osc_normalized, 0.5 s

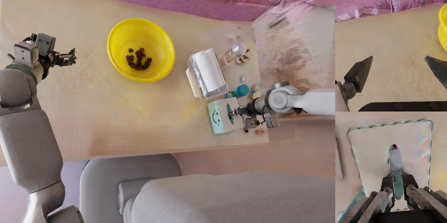R 278 -402 88, 0 0 -100, -17 99 0, 16. L 532 321 133, 77 -25 -59, -31 -95 1, 88. Camera 151 200 850, 17 -34 -92, -7 -94 33

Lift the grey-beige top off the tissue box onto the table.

[-0.001, 0.001, 0.224, 0.003, -0.004, 0.002, 0.22, 0.000, 0.000, 0.000, 0.000, 0.000, 0.000, -1.00]
